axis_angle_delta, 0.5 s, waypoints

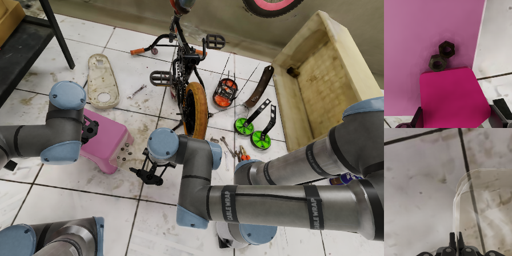R 253 -35 110, 19 -2 -98, 44 90 7, 5. L 354 316 152, 13 40 -91, -92 39 4, 77. Camera -3 2 850, 47 -21 -86, -10 -98 19

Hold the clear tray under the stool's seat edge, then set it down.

right position: 0.0 0.0 0.0; rotation: 0.88 0.47 -0.05 0.1; gripper: 0.0
left position: -0.9 -3.5 0.2; rotation: 0.02 -1.00 0.06 0.3; gripper: 3.7
